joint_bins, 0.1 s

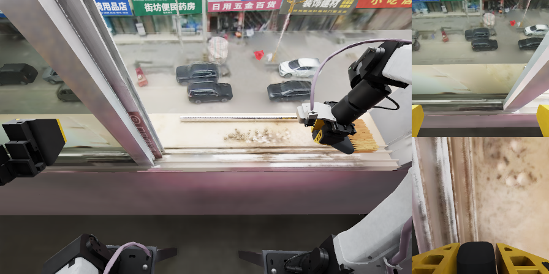R joints -18 116 84 -67 -10 -106, 331 -304 58, -9 22 -97, 99 -3 -10, 28. L joints 41 39 65 -67 32 26, 187 277 317, 83 2 -56, 2 -100 0, 94. Camera 47 5 548, 48 2 -88, 2 -100 -1

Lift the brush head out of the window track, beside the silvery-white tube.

130 132 126 132 127 128 0 128 128 128 128 128 128 255
